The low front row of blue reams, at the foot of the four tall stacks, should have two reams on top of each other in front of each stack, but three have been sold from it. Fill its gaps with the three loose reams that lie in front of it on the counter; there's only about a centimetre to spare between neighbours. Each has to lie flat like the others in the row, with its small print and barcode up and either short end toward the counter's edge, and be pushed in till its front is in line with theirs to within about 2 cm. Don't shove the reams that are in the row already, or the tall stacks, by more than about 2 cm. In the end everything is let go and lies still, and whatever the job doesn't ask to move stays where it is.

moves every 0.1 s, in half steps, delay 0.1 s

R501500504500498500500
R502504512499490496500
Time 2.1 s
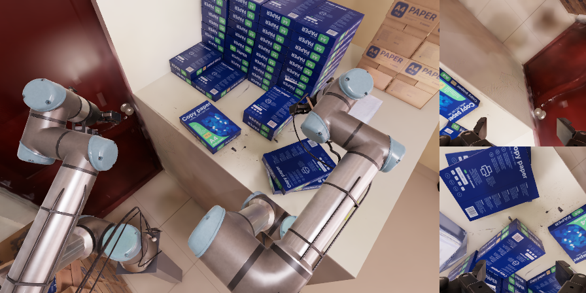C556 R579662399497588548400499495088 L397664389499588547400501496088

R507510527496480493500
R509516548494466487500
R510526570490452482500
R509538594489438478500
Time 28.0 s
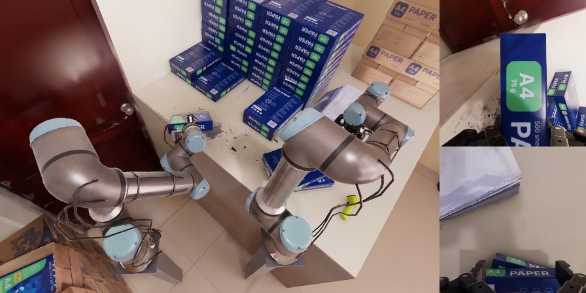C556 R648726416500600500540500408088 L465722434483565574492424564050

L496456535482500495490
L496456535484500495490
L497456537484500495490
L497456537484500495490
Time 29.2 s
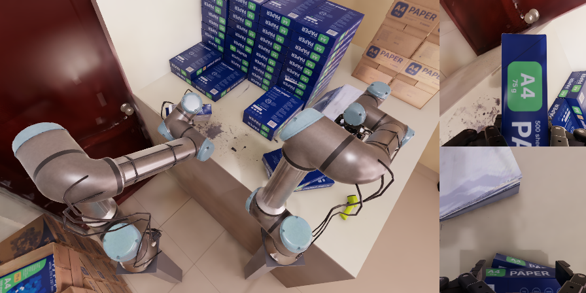C556 R648726416500600500540500408088 L463711445485580558490441580051

L497454537486500496490
L497454537488500495490
L497452537488500495490
L497452537488500495490
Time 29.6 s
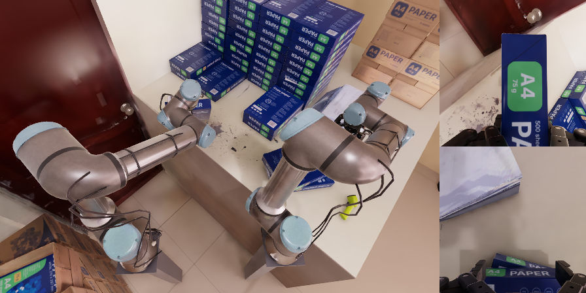C556 R648726416500600500540500408088 L463706450485585551490447584051

L497458530491500497490
L498468521495500497490
L500476515
L501482510
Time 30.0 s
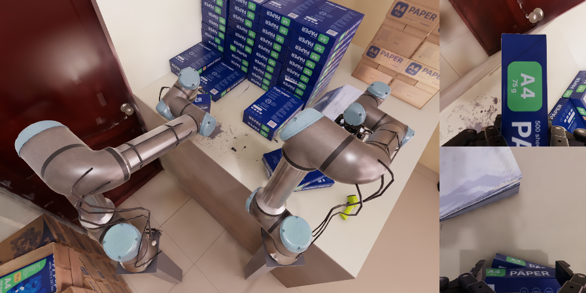C556 R648726416500600500540500408088 L462703452486587548489451586051

L502486508
L502488506
L501490504
L501492504
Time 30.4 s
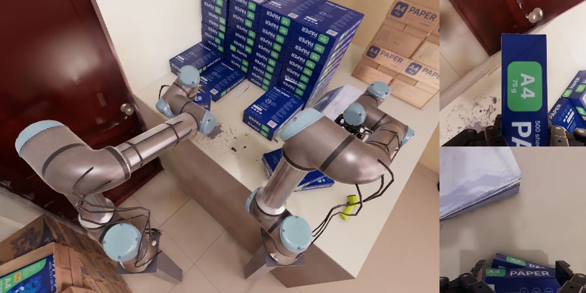C556 R648726416500600500540500408088 L462702453486587548489451586051

L501494502
L501496502
hold
hold
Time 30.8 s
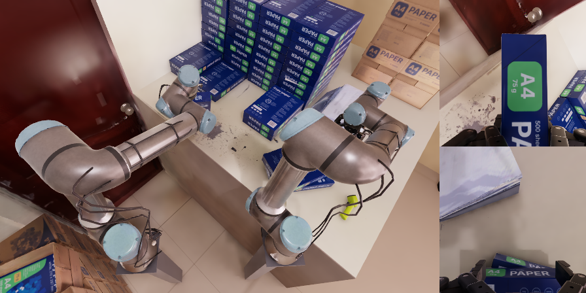C556 R648726416500600500540500408088 L462701454487587548489450586051

hold
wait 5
L501498504498484501490
L506492511499468503490
L508488518499452503490
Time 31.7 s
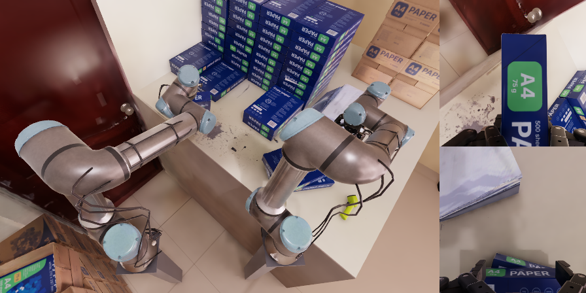C556 R648726416500600500540500408088 L462701454485587548486450586051

L514484523499442503490
L514484525499438503490
L515484527498436501490
L515486527500434500490
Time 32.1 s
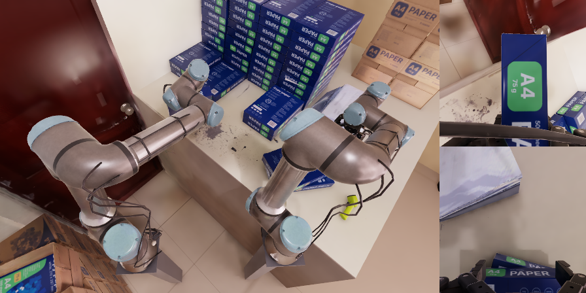C556 R648726416500600500540500408088 L463699456474587542466451580051

L515486527500434500490
L514488525498434501490
L514490525498434501490
L516492524497434499490
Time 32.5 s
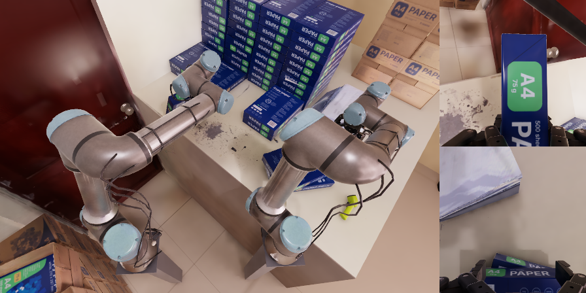C556 R648726416500600500540500408088 L465697459465587534448451570051

L514494525497432499490
L514496523497432497490
L514500523494432496490
L514502523494434494490
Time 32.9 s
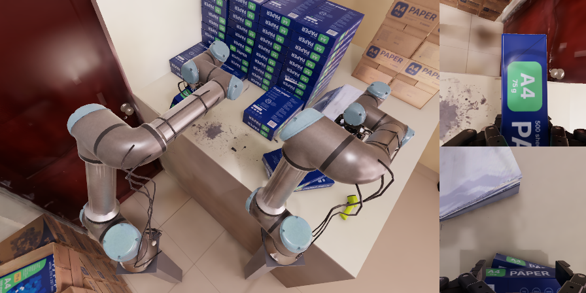C556 R648726416500600500540500408088 L467696462458588523430452553051

L514504523494434494490
L514506523495434491490
L513508521495434491490
L513510521496434489490
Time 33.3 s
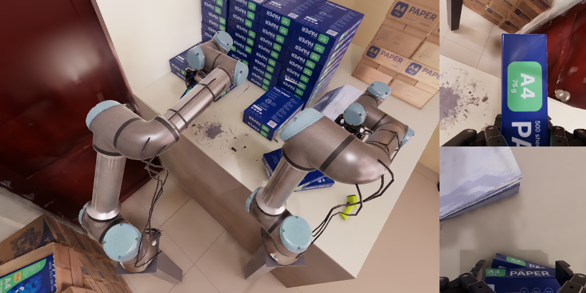C556 R648726416500600500540500408088 L469696466456590508415456530051

L513512521496434487490
L513514521497434484490
L515516520496434482490
L515516520498436482490
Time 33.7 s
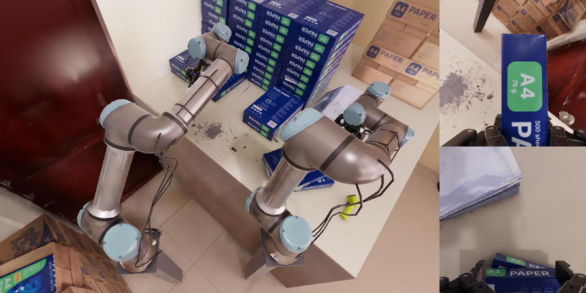C556 R648726416500600500540500408088 L470697469461592496408462506051

L515518520500436479490
L515518520502438479490
L515520520503438476490
L515520520505438475490
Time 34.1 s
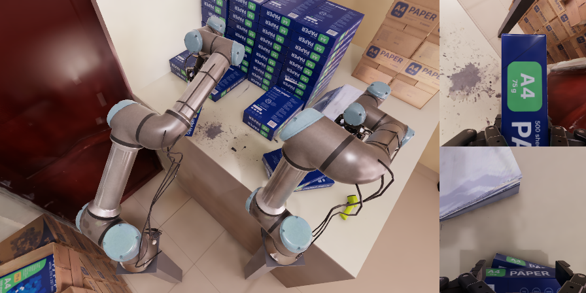C556 R648726416500600500540500408088 L472698471470595488406469484051

L517520522506438473490
L514518519505448477490
L513516515504456480490
L509512508502470487490
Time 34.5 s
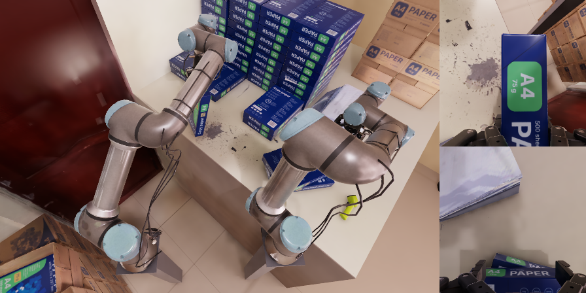C556 R648726416500600500540500408088 L474701474485598485411480458051

L506506504501482491490
L503502501501490496514
L501502497499494498512
L501502497499498498512
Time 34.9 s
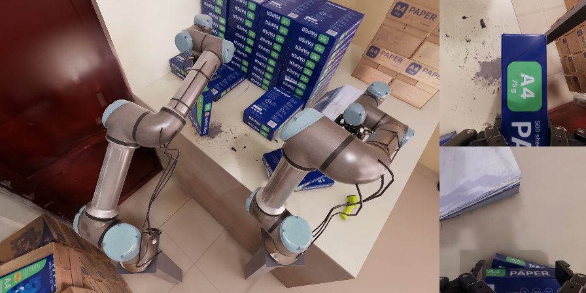C556 R648726416500600500540500408088 L474701475489598486414483452051

L501500496499498498512
L493506492502500493509
L483520487505500490500
L476524483510500484500
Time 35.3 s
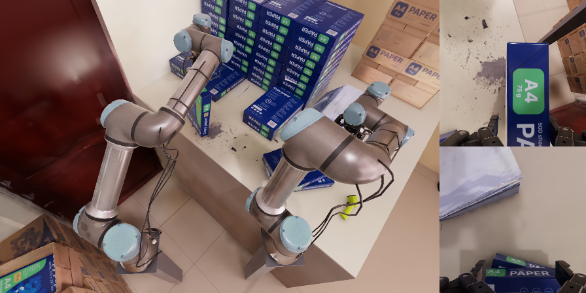C556 R648726416500600500540500408088 L474701475491599486414486451063

L469526481513500481500
L464524478514500479500
L463524476514502479500
L461520477515502481500
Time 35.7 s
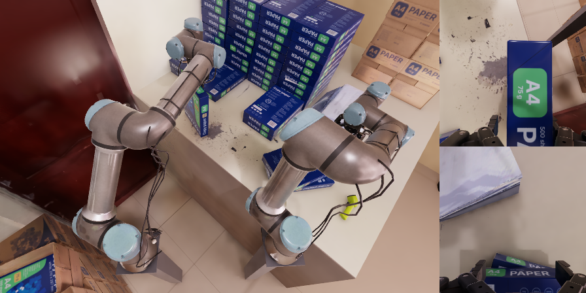C556 R648726416500600500540500408088 L471703473498600491414494450062

L461516477513502481500
L459512477513500483500
L459508475513500483500
L459506475513500483500
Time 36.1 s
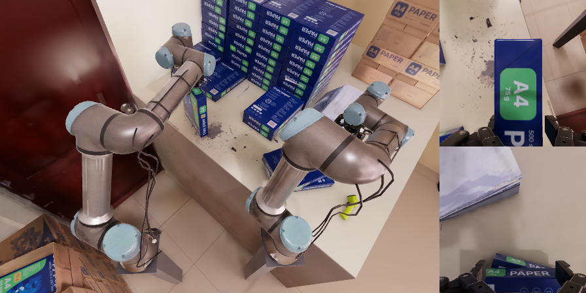C556 R648726416500600500540500408088 L466704470507600497413504450062

L457506476512500484500
L457506476512500484500
L457508476512500484500
L457508476513500483500
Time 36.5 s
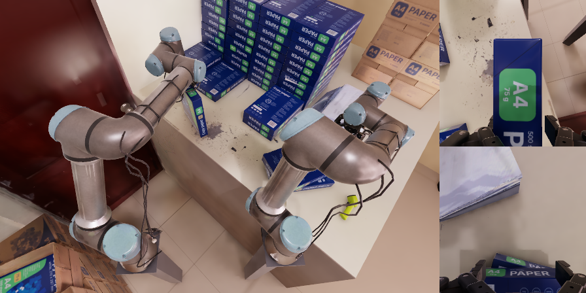C556 R648726416500600500540500408088 L461704467514599503414514450062

L459510475513500483500
L459510475515500481500
L459512477515500481500
L459512477515500481500
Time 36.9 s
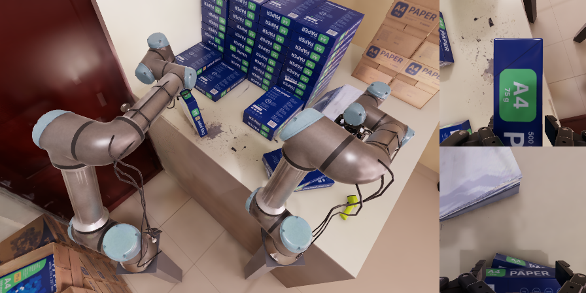C556 R648726416500600500540500408088 L456705464521597509416523451062

L459512477515500481500
L459512477515500481500
L459512477515500481500
L459512477514500479500
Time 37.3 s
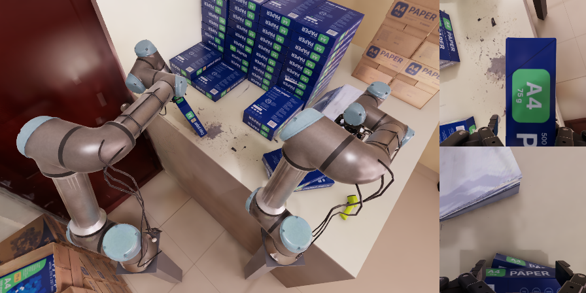C556 R648726416500600500540500408088 L451706462529594515418533453062

L461512477512500479500
L471510482510500484500
L482508489507502489500
L490506495504502494500
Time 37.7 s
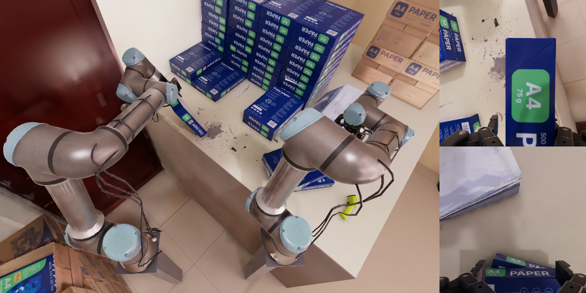C556 R648726416500600500540500408088 L447707459537591520422542454062

L495506497501502497460
L500506500500502500460
L500506500500500500460
L501506502
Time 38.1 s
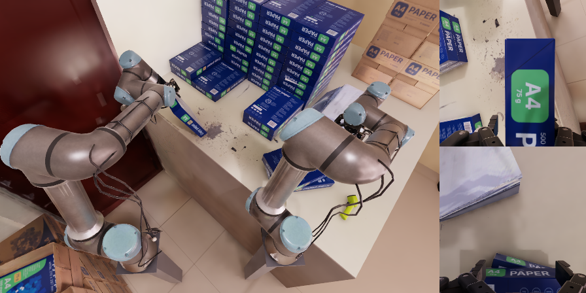C556 R648726416500600500540500408088 L446707458539590522422544455057

L510498505500500500460
L518492511500500500460
L528484514500500500460
L533476519
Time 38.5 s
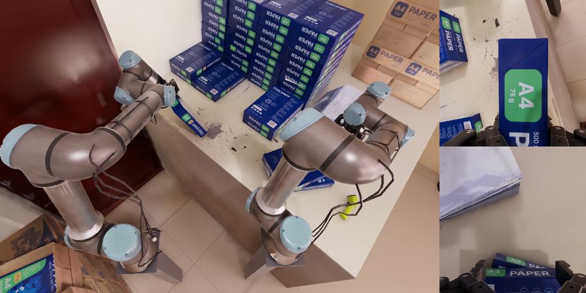C556 R648726416500600500540500408088 L446707459539590522422544455051

L535466518501500497490
L534458521
L529452520504500494490
L526450517506500492490
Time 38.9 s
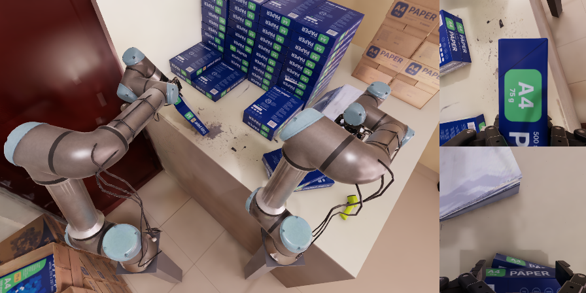C556 R648726416500600500540500408088 L450704461539590521422545455051

L521460512506500492490
L514468510504500494490
L511476507
L506480506
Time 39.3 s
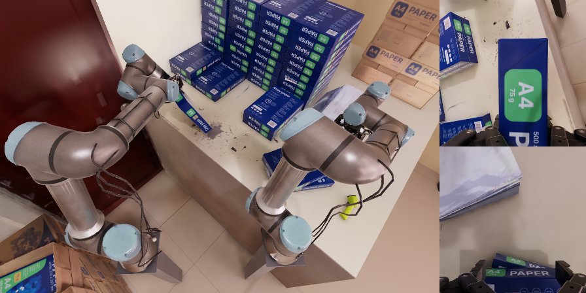C556 R648726416500600500540500408088 L451702462541588522423547456051

L506482506
L506484504
L506484504
L505488503
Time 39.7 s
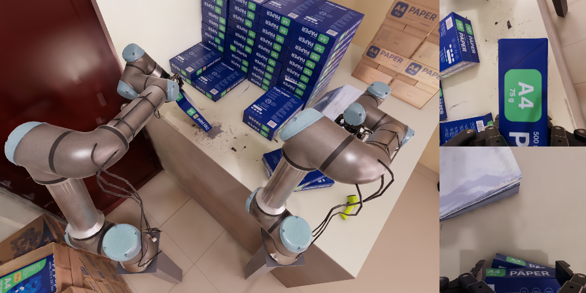C556 R648726416500600500540500408088 L452700462542588523424547456051

L503492501
hold
hold
hold
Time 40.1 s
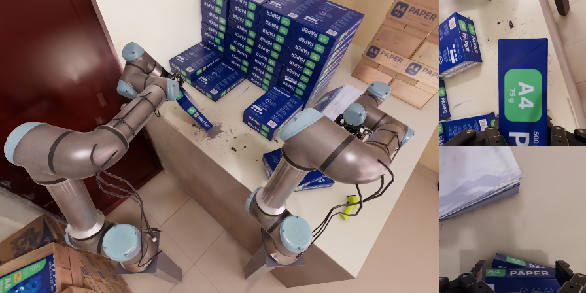C556 R648726416500600500540500408088 L452699462542588524424548456051

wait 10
L496500514500496500490
L493500525501494497490
L491500537501490497490
L487498546503488497490
L486496549503486495490
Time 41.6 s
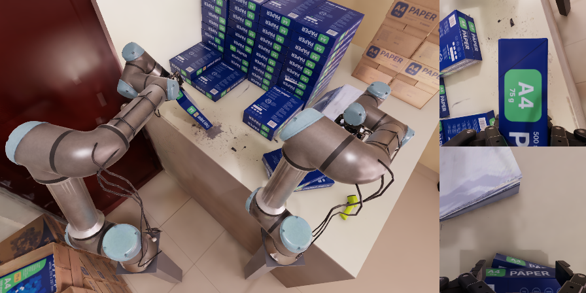C556 R648726416500600500540500408088 L452699464542588524425548455051

L487496550503486495490
L487496550503486495490
L487496550504486494490
L487496550505486496490
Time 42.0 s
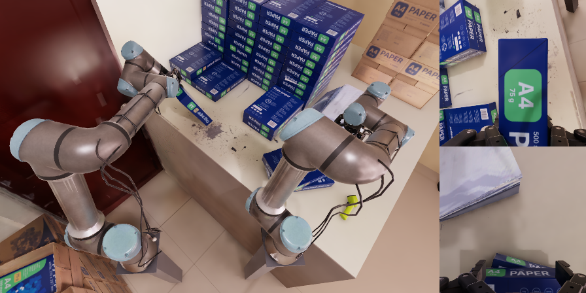C556 R648726416500600500540500408088 L450699470542587527428550451051

L487496552505484496490
L485496553503484497490
L485496553503484497490
L485496553503484495490
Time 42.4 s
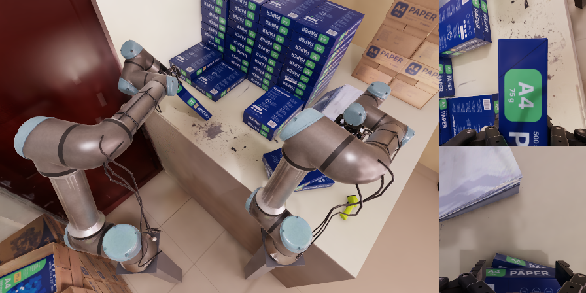C556 R648726416500600500540500408088 L448699475541586531432552448051

L485496553503484495490
L487496552504486494490
L487496552505486496490
L487496550505486496490
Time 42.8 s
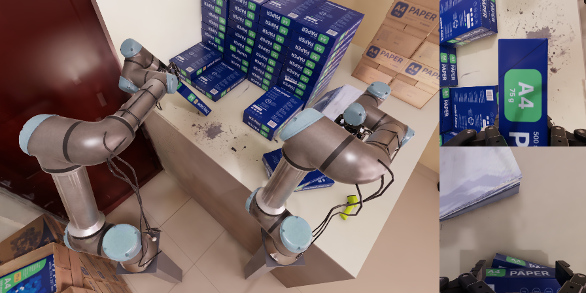C556 R648726416500600500540500408088 L447699481541585534437553444051

L487496550505486496490
L488496540503488497490
L489492537503490497490
L490488535501492497490
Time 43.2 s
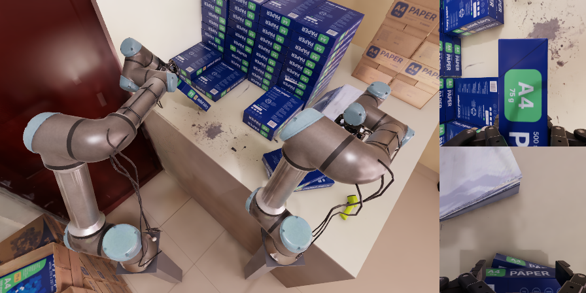C556 R648726416500600500540500408088 L445699487540583538441555441051

L492488534501494497490
L491482537
L491478537
L489474537
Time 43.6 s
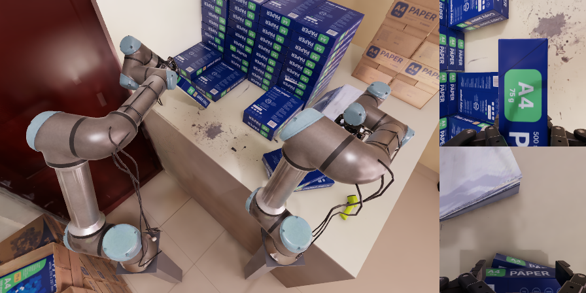C556 R648726416500600500540500408088 L444698491540583539443556440051

L489470539
L489468539
L489468539
L493474532
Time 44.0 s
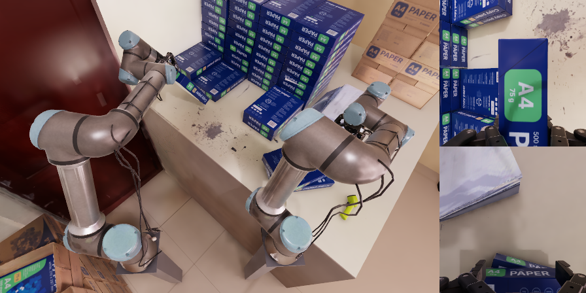C556 R648726416500600500540500408088 L442695495540583539443556440051

L495482523
L498488513
L500494506
L501496504
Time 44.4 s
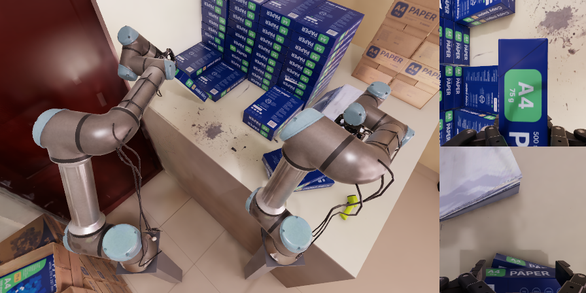C556 R648726416500600500540500408088 L442693498540583539443556440051

L501496502
hold
hold
hold
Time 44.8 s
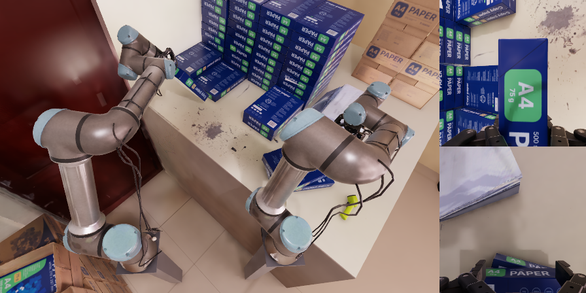C556 R648726416500600500540500408088 L442692498540583540443556440051

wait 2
L509502508
L518502517
L525502526501498502490
L533502531
L534502533499498504490
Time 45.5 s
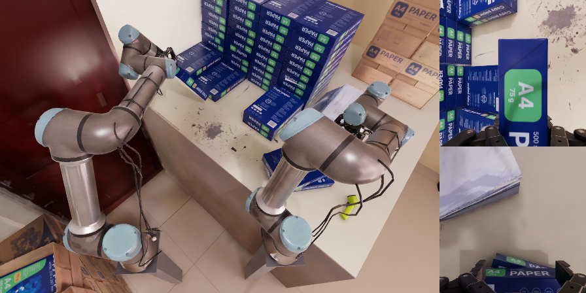C556 R648726416500600500540500408088 L443693500540583540443556440051

L536502535
L536502535
L536502535
L537502536
